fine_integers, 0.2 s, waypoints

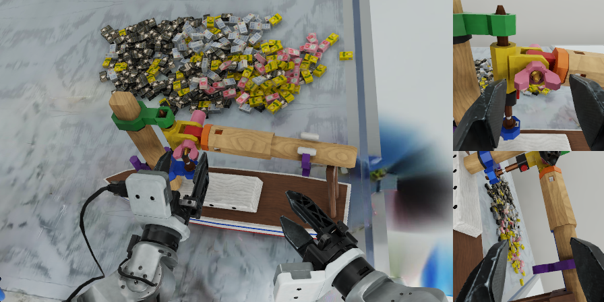R 273 -123 162, 72 70 1, 23 -26 94, 49. L 328 21 201, 99 -10 3, -10 -99 2, 49. Camera 0 -198 717, 53 25 -81, 14 -97 -21
27331,-12302,16161,10971,16827,19883,4919,32808,2054,20104,21264,-825,21915,4888

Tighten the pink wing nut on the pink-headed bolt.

27330,-12297,16150,10962,16814,19892,5042,32925,2108,20121,21230,-689,21891,0
